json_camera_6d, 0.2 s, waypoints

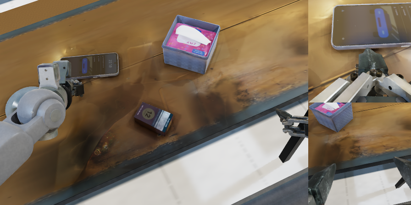R 308 6 802, -23 -32 92, 95 -29 13, 85. L -226 -63 1056, 3 -29 96, 100 -3 -4, 0. Camera 868, -5 -52 -85
{"right": {"position": [0.308, 0.006, 0.802], "rotation": [-0.229, -0.901, -0.369, 0.947, -0.294, 0.131], "gripper": 0.085}, "left": {"position": [-0.226, -0.063, 1.056], "rotation": [-0.039, -0.958, -0.285, 0.999, -0.027, -0.044], "gripper": 0.000}}

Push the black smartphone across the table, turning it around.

{"right": {"position": [0.308, 0.006, 0.802], "rotation": [-0.228, -0.901, -0.370, 0.947, -0.294, 0.131], "gripper": 0.086}, "left": {"position": [-0.239, -0.090, 1.072], "rotation": [-0.041, -0.953, -0.299, 0.999, -0.032, -0.036], "gripper": 0.000}}
